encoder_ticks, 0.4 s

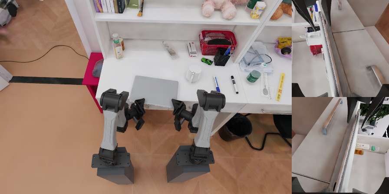R joints -7 125 15 84 -55 -116, 346 -152 11, 62 74 -26, 11 25 96, 47. L joints -15 130 22 86 39 109, 359 53 10, 54 -79 -30, -9 29 -95, 46. Camera -170 47 959, 51 -2 -86, -3 -100 0
1964,3475,2215,3002,1427,723,47,1879,3528,2297,3026,2492,3291,46

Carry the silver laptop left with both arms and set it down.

1965,3478,2215,3012,1429,729,0,1879,3528,2296,3033,2495,3285,0
